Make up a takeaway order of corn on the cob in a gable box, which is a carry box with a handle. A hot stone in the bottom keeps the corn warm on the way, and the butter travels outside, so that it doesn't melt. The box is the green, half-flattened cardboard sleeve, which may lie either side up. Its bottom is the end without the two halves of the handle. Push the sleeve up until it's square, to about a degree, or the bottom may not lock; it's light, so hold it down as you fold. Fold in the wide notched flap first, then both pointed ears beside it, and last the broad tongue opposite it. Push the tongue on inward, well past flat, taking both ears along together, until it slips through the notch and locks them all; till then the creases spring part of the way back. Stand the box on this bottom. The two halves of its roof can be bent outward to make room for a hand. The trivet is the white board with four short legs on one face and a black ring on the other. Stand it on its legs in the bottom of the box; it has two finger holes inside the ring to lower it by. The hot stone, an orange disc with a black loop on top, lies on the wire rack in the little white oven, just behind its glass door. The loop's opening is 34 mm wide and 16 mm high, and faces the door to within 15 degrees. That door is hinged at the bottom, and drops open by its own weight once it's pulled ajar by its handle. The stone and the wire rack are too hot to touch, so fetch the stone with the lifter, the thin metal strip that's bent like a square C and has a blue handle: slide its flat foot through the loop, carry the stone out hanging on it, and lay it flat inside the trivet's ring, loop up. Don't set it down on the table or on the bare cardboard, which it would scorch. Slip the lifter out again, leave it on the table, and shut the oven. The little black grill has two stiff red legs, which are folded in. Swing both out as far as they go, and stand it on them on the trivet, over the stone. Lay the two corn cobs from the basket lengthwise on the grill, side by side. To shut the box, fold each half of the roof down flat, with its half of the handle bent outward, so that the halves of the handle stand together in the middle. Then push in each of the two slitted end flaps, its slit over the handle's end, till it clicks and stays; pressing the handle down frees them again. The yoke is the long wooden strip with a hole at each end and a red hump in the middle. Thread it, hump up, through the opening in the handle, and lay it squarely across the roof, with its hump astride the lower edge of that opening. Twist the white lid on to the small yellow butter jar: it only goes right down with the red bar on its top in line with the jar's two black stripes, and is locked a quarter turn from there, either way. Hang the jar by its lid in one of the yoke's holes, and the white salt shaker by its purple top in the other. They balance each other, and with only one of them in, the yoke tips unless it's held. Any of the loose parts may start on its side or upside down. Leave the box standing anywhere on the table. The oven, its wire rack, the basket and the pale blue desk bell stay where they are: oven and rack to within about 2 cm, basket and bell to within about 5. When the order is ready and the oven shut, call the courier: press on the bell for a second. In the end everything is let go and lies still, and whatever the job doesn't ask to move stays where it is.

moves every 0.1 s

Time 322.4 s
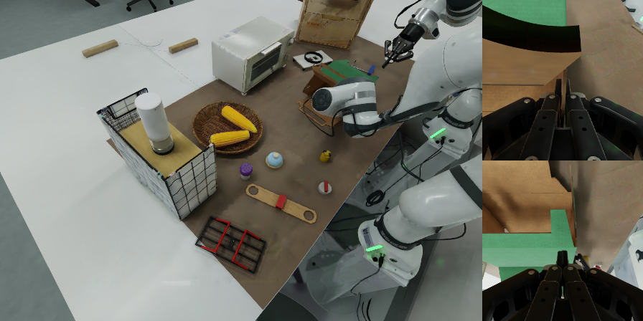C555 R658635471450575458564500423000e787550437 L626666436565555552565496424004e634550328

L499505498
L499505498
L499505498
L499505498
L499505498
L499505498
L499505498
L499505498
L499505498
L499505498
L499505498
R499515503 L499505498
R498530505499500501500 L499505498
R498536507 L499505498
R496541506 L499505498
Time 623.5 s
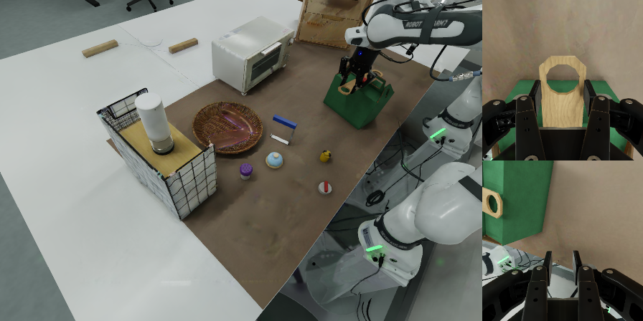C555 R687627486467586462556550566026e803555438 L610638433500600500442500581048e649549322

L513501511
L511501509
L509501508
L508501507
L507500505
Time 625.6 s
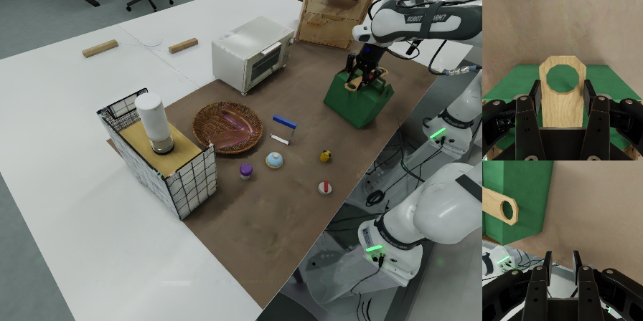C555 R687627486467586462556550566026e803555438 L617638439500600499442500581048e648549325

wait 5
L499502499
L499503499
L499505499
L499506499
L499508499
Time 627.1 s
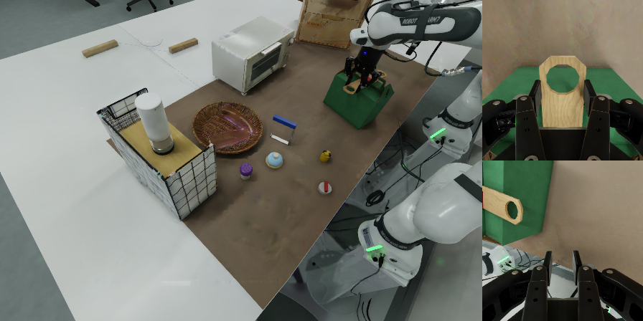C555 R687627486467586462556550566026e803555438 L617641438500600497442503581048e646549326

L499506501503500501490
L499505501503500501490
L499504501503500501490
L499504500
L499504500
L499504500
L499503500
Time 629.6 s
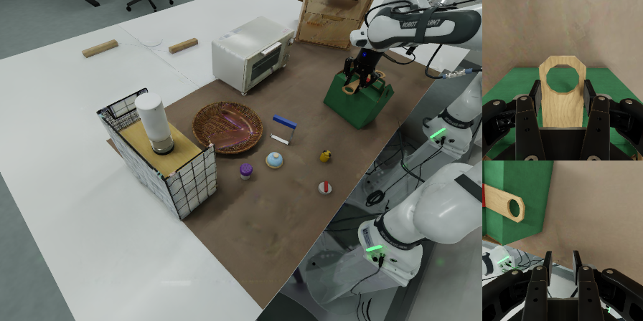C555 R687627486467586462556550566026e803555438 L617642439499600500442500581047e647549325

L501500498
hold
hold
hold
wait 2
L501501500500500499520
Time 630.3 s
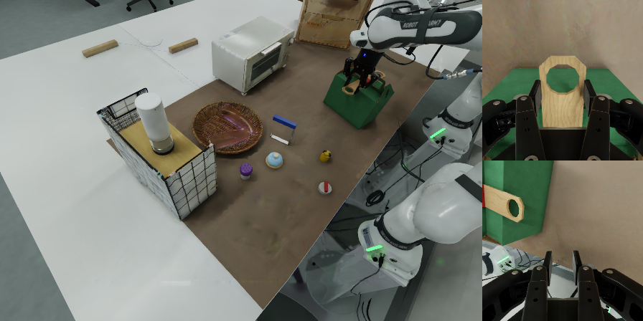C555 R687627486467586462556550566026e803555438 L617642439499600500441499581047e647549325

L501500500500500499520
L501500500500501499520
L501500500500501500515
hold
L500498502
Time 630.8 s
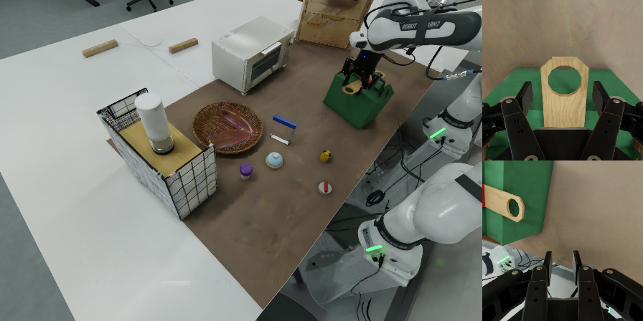C555 R687627486467586462556550566026e803555438 L617643438500600500441500581067e647549325

L500497502
L500497502
L500497502
L500498502
L500498502
L500498502
L500498502
L500498502
L500476501
L499455500
L494457485500504498500
L488468470500507497500
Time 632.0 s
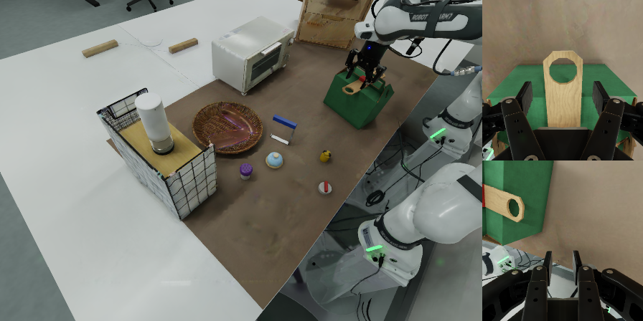C555 R687627486467586462556550566026e803555438 L616634437499600501444498583067e650549322

L486484463499508496500
L484500457499509496500
L485511454499510496500
L485516452499510496500
L485518452499510496500
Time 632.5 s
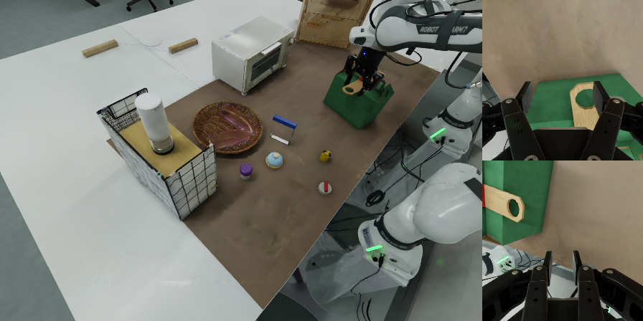C555 R687627486467586462556550566026e803555438 L610634423504600501454501589067e655549313

L485518452500510496500
L486517454501510496500
L486517455501510496500
L486517455501511497500
L486517456502511497500
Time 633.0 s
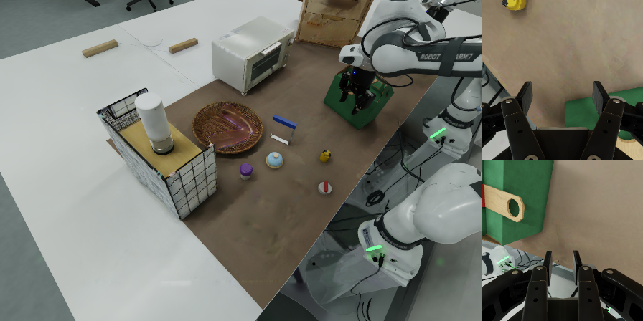C555 R687627486467586462556550566026e803555438 L603640406510600500467504594067e660550306

L487518457502511497500
L486518457502510497500
L486518458502510497500
L485517458501510497500
L484517457501511497500
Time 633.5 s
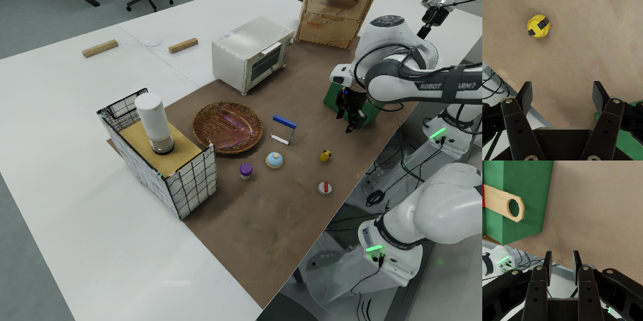C555 R687627486467586462556550566026e803555438 L599647391515599500480503598067e662552299

L483517456501511497500
L481517454500511498500
L480517452499511499500
L480517453499511499500
L480517453499511499500
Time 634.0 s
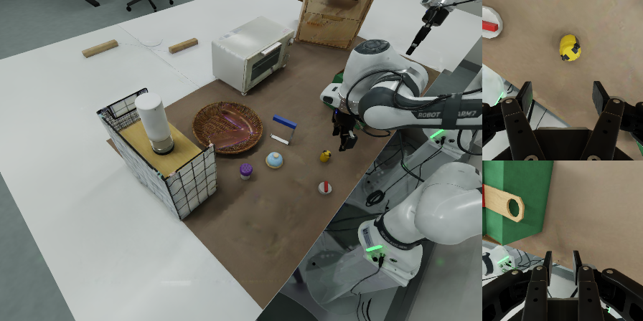C555 R687627486467586462556550566026e803555438 L593654375520598500494501600067e664553296

L480517452499511498500
L479517452499511498500
L479517452499511498500
L480517452499511498500
L480516454498511498500
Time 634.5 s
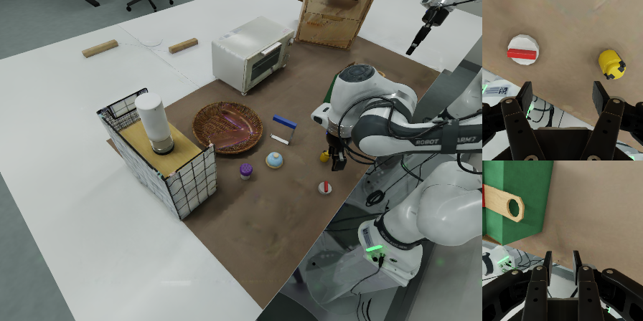C555 R687627486467586462556550566026e803555438 L587660359524597499507499600067e664553295

L485512466498508499500
L487514471498507500500
L489517475497506500500
L490519475497506499500
L490518477497505499500
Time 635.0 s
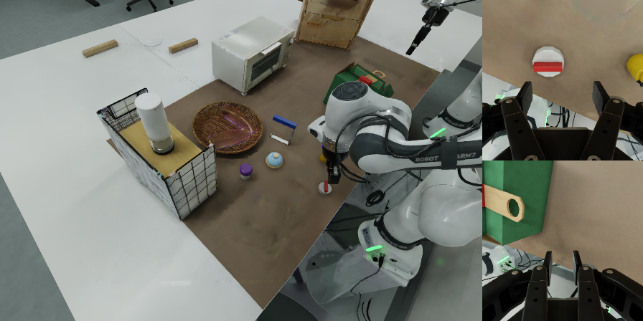C555 R687627486467586462556550566026e803555438 L585665350525597498515498599067e663553294

L492518482497503499500
L494516487497502500500
L495515490497502500500
L496514491496501500500
L496513491496501500500
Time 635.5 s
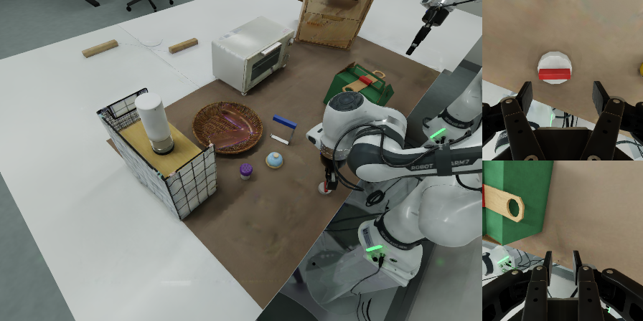C555 R687627486467586462556550566026e803555438 L585669348526597498517497599067e662553295

L496513491496501500500
L495512492497501500500
L495509492497501500500
L494506492497501500500
L494504493497501500500
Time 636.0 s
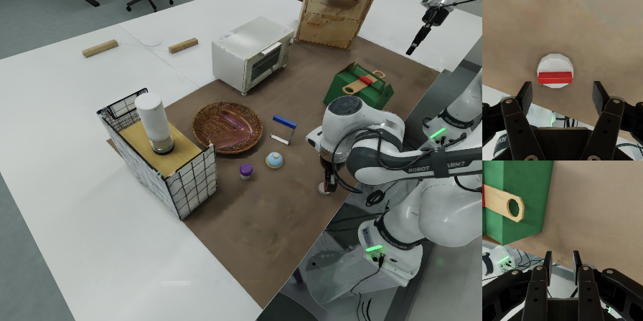C555 R687627486467586462556550566026e803555438 L585672348526597498517497598067e661552296

L494503493497501500500
L494503493497501500500
L494503493497501500500
L494503493497500500500
L494503493497500500500
L494503493497500500500
L494502494497500500500
L495502494
L495501495
L495501495
L495501495
L495501495
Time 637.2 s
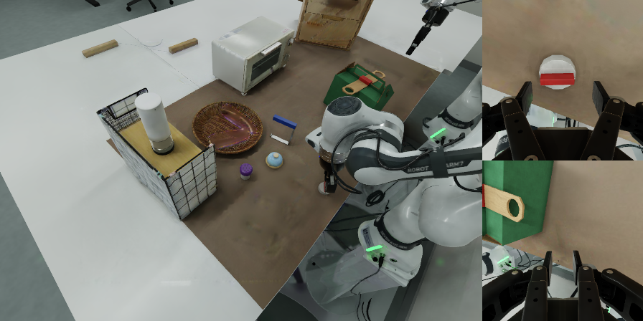C555 R687627486467586462556550566026e803555438 L585672347525597497517498598067e661552296

L495501495
L495501496
L496500498
L496499499
L497499500
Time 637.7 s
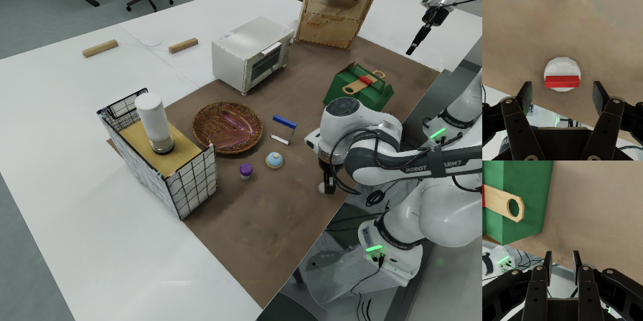C555 R687627486467586462556550566026e803555438 L584673346525597496518500598067e660552297

L497499500
L498499500
L498498500
L498498500
L498498500
L498498500
L498498500
L498499500
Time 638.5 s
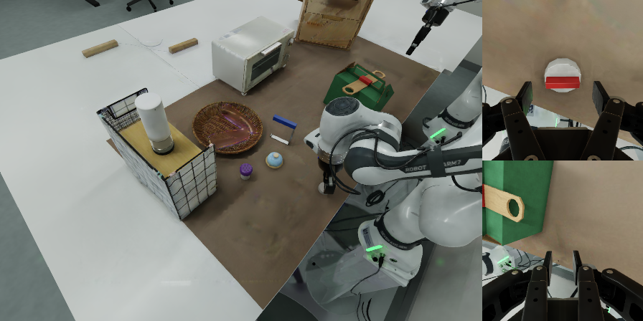C555 R687627486467586462556550566026e803555438 L584673346525597496518500598067e660552297

hold
hold
hold
hold
hold
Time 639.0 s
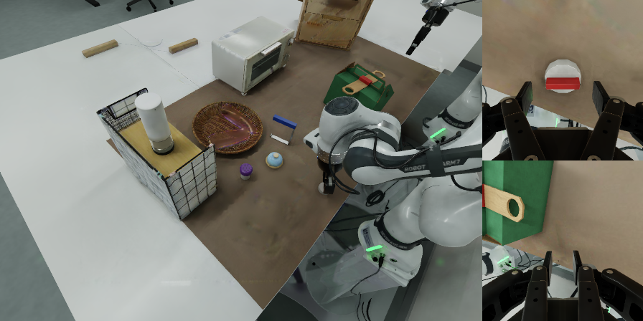C555 R687627486467586462556550566026e803555438 L584673346525597495518500598067e659551297

hold
hold
L502504500
L504509500
L505512500
L504512500
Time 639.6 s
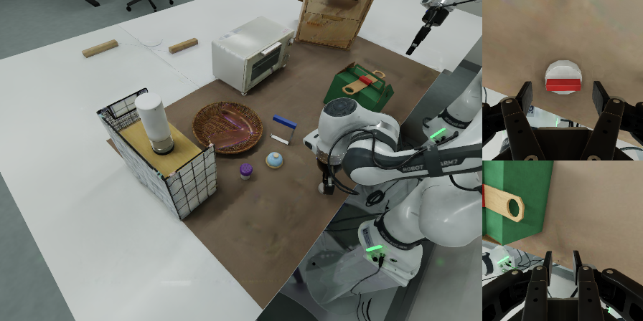C555 R687627486467586462556550566026e803555438 L584674346526596495518501598067e659551298

L505512500
L505512501
L505511501
L505511501
L505512501
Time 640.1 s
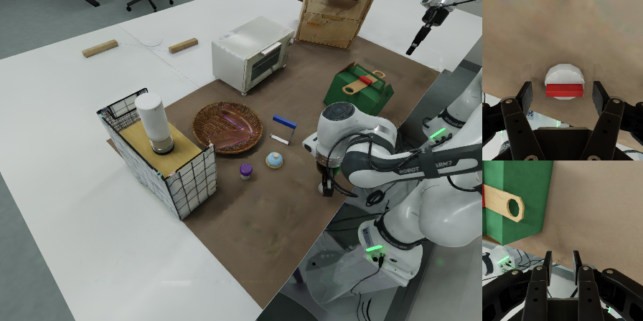C555 R687627486467586462556550566026e803555438 L584677345526596494517501598067e657551299

L505510501
L505507502
L504505502
L503504502
L503503502
L504503502
L504503502
L504503502
L504503502
L504503502
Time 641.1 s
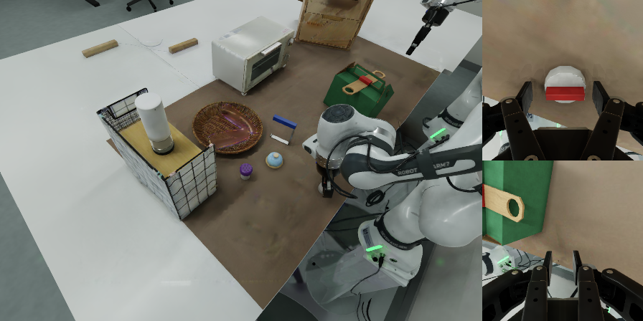C555 R687627486467586462556550566026e803555438 L585679345526596494517501598067e657550299

L503503502
L503502502
L502500503
L502499503
L502499503501500500460
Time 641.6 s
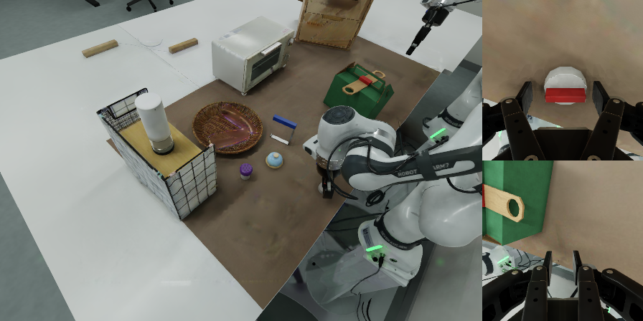C555 R687627486467586462556550566026e803555438 L585680345526596494517501598067e657550299

L502499503501500500460
L502499503501500500460
L502499503501500500460
L502499503501500500460
L502499503501500500460
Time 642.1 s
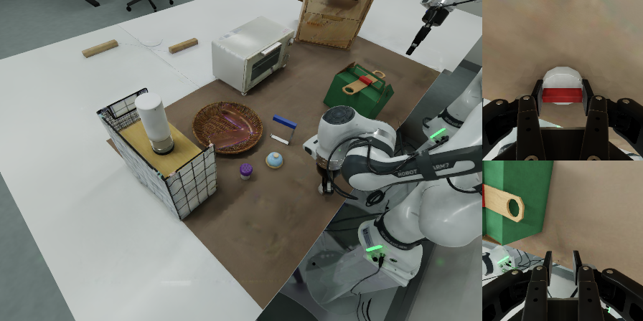C555 R687627486467586462556550566026e803555438 L585680345526596494517501598044e657551299

L502499503501500500460
L502499503
L502499503
L501499502
hold
hold
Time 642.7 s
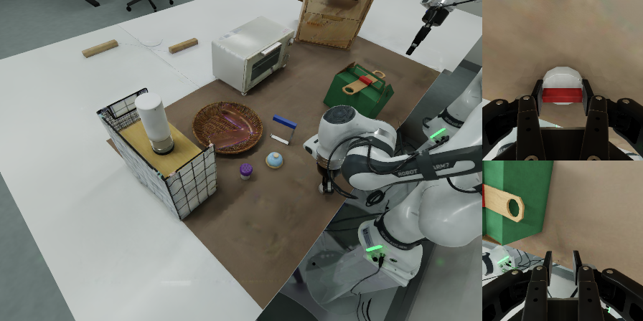C555 R687627486467586462556550566026e803555438 L586679346526597495518500598044e657551299

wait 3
L501478503500497500490
L501457506500495500490
L503455513500488500490
L504459521499482500490
L506472525499477500490
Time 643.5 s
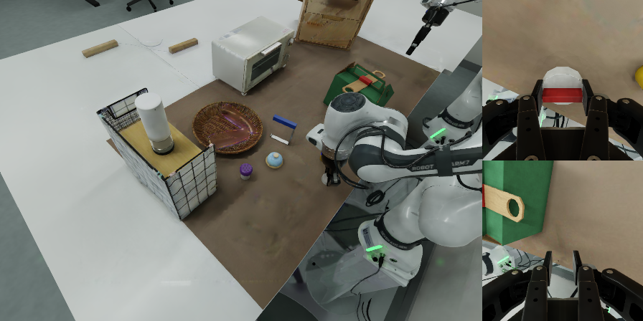C555 R687627486467586462556550566026e803555438 L586669351525597501505498600044e663553295

L507482526498475499490
L507488526497474498490
L505489526497474498490
L504489527497474499490
L502489528498473499490
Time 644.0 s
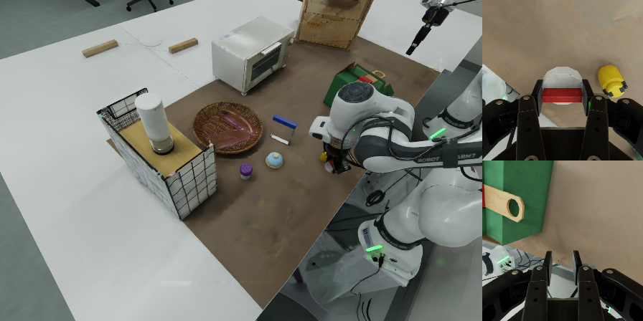C555 R687627486467586462556550566026e803555438 L589665361525596509472498596044e666554295

L501490528498473500490
L500490528498473500490
L500490528498473500490
L500490529498473500490
L500491528498473501490
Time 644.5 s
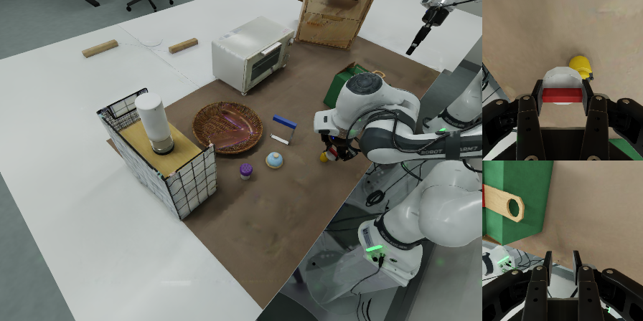C555 R687627486467586462556550566026e803555438 L591662372522596517442499581044e668554296

L500492526498475501490
L499494519498481501490
L498501513498486501490
L496507509498490500490
L496511506498492500490
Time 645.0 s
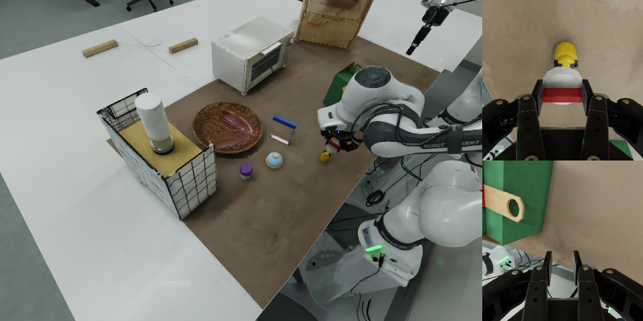C555 R687627486467586462556550566026e803555438 L592661379518596521427499568044e670555297

L496511503498494500490
L496512502498496500490
L496513501498498500490
L496514501
L496515501
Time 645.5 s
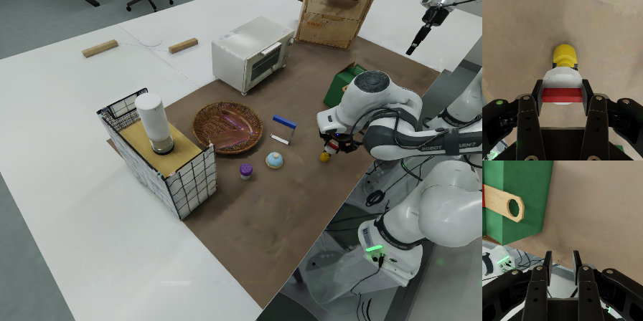C555 R687627486467586462556550566026e803555438 L592664380517596521424499565044e670554298

L496513501
L497510501
L497508502
L497506502
L497505502
L497505502
L497505502
L497505502
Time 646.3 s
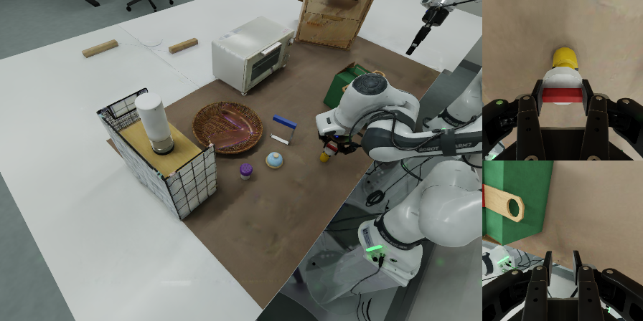C555 R687627486467586462556550566026e803555438 L592666380517596521424499565044e668554299

L497504501
L497503501
L496500500
L496499500
L496498500
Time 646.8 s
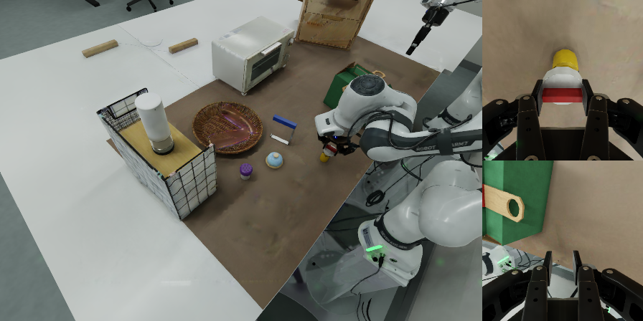C555 R687627486467586462556550566026e803555438 L592667380517597520424500565044e667553300

L496497501
L496497501
L497497501
L497498501
L497498500
L497498500
L496498500
L496498500
L497498500
L497497500
L497497500
L497497500
L497497500
L497497500
L497498500
L498498500
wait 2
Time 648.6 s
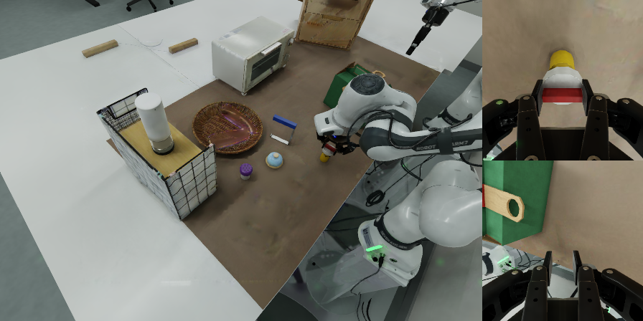C555 R687627486467586462556550566026e803555438 L591666380516597520423499564044e667553300

hold
hold
hold
hold
hold
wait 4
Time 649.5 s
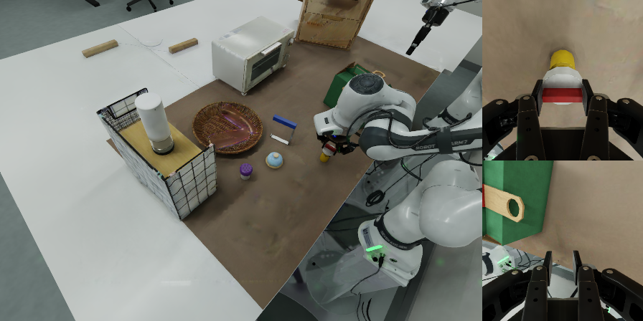C555 R687627486467586462556550566026e803555438 L591666380517597520424500565044e667553301

L500502500
L500504500
L500505500
L500507500
L499507500
L499508500
L498508501
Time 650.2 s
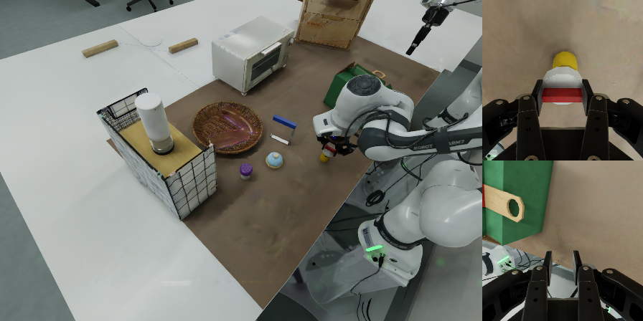C555 R687627486467586462556550566026e803555438 L592668379518597519424502565044e666552302

L498509501
L497509501
L498510501
L498509501
L499507501
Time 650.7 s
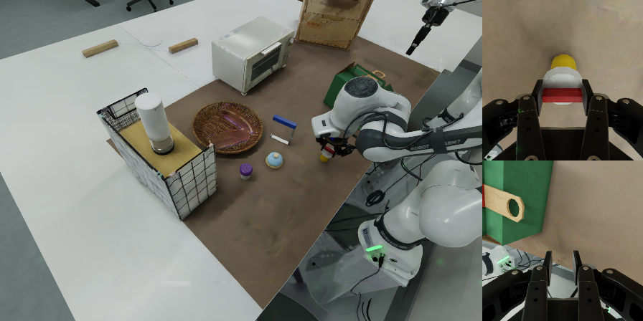C555 R687627486467586462556550566026e803555438 L591670380519597518425502566044e665552303

L499506501
L499505501
L499504501
L499504500
L499504500
L499504500
L499504500
L499504500
L500504500
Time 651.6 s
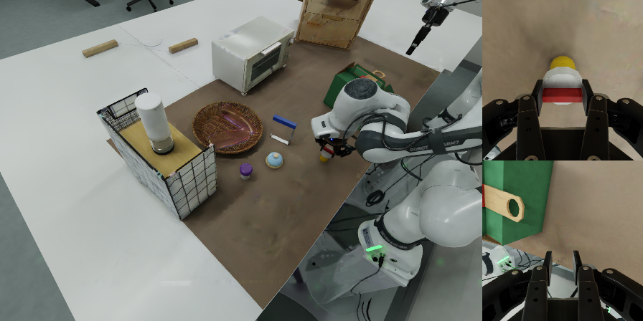C555 R687627486467586462556550566026e803555438 L591670380518597519424501565044e664552303

L501502500
hold
hold
hold
L501501500500500501516
L501501500500500501516
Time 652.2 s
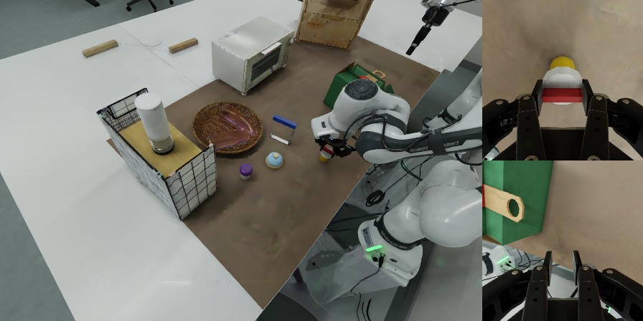C555 R687627486467586462556550566026e803555438 L591671380517597519424501565045e664552303

L501501500500500501516
L502501500500500500513
hold
L501498501
L501498501
L501498501
L501498501
L501498501
L501498501
L501498501
L501498501
R490498489501500499500 L501500501504500497500
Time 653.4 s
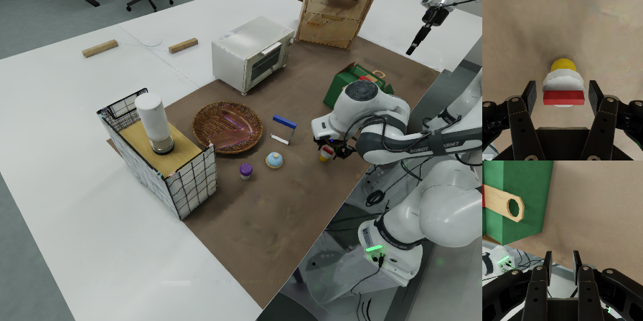C555 R687627486468586462556550566026e803555438 L591671380517597519424500565059e664552303

R480496479502500498500 L501502501508500493500
R470494469504500497500 L501504500512500490500
R473495474503500498500 L501505498509500491500
R470495472503501498500 L501507498509500490500
R468494472502501499500 L502507500510501489500
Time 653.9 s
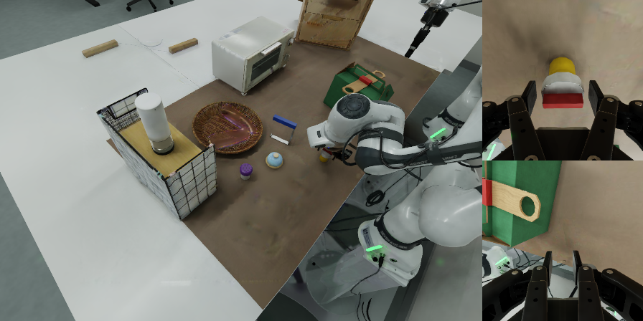C555 R680626477472590465557544569026e801554438 L590672380524592532423498564059e661551302

R464493468502501499500 L502508500512501487500
R470495474 L501507500509501489500
R469495473502501499500 L500508500509501489500
R467494471 L500507501510502488500
R463493466502502499500 L500506502511502487500
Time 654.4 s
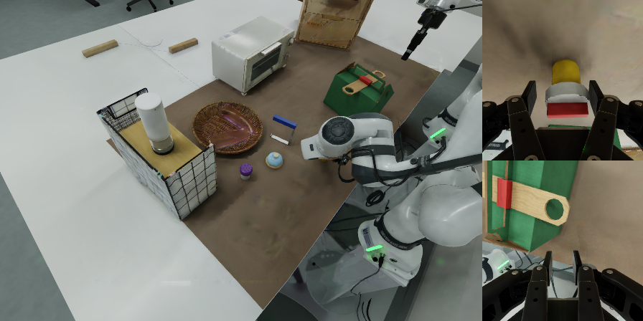C555 R670623466475592469559539571026e797552439 L591674379535583544423498564059e654550303

R469495472 L498505502509502490500
R469495472501501499500 L496506502509501489500
R467495471501501499500 L496506503510501489500
R463493467502501499500 L496506502512501487500
R469495473 L496506501509502490500
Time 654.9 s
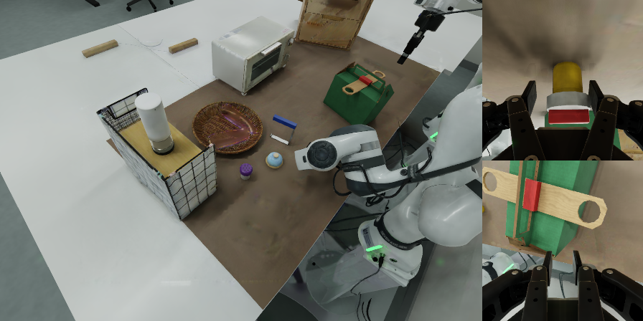C555 R660621455478594473560535572026e790550440 L592675379544571555423498564059e645548306

R469496472502501499500 L495507501509502489500
R468496472502501498500 L495507501510502489500
R464495468503501498500 L494507501512501487500
R470496476503500498500 L494508499509501490500
R469498475503500498500 L493507499505501493500
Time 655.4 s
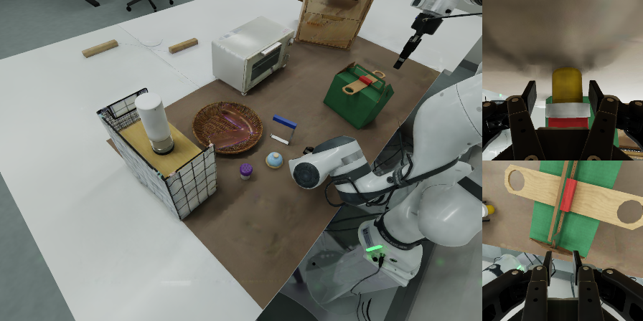C555 R651619444480595475561531572026e782548441 L592677379551559563423499564059e635548312

R468500475504500498500 L494505499502501495500
R464500470504501497500 L495502499501501497500
R470501476503500498500 L496500499
R469504474503500498500 L496500499
R467508474503500498500 L497500499
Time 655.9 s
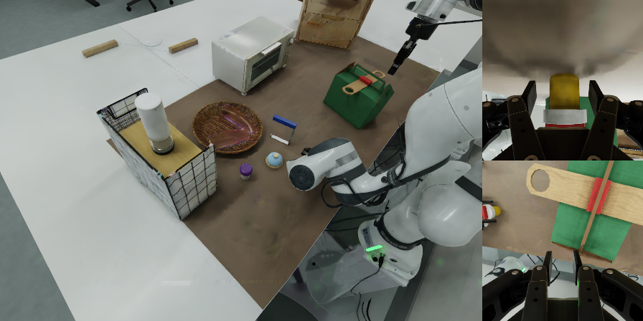C555 R641619434484596479563526573026e772547442 L591678379552558563424499565059e632549314

R464510470504501498500 L497500498
R470508475503500499500 L498500498
R469511474503500498500 L498500498
R468514474503500498500 L498500498
R465517470503500498500 L498500498
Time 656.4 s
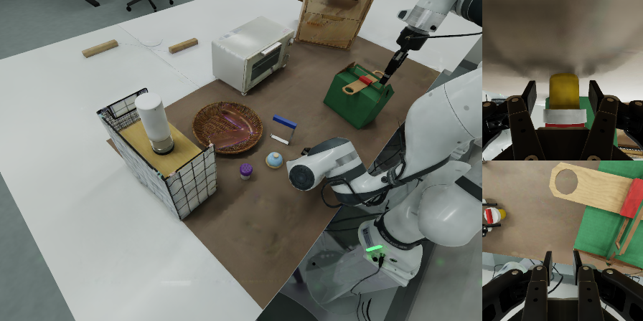C555 R632623424487598484564521574026e760548444 L591678379552558563424499565059e632549314

R471514475 L498500498
R470515474502500499500 L497500498
R469516473503500498500 L497501498
R466518469503500498500 L498501498
R472515473
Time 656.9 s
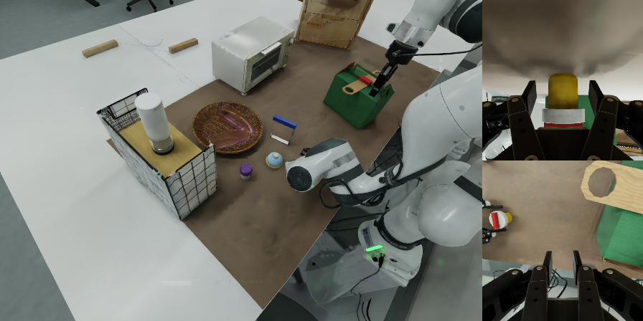C555 R623629414490599488564516575026e747550446 L591678379553556563424500565059e630549315

R471516472502500498500 L499500499500500499460
R469516472502500498500 L499500499500500499460
R467517468503500498500 L499500499500500500460
R474514473502500497500 L500500499500500500460
R474515473502500497500 L500500499500500500468
